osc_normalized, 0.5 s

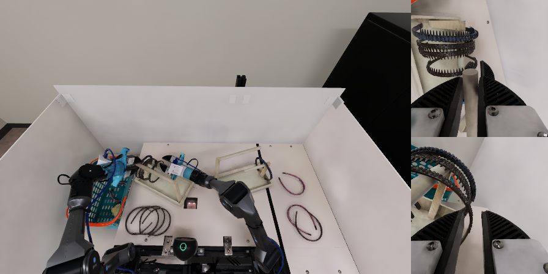R 421 188 123, 48 87 -14, 79 -36 50, 21. L 334 274 242, 63 -31 -72, 64 -31 70, 17. Camera -61 -38 923, 64 0 -77, 1 -100 1

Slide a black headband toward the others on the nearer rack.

[-0.002, -0.001, -0.015, -0.011, 0.018, -0.007, 1.00, 0.000, 0.000, 0.000, 0.000, 0.000, 0.000, 1.00]
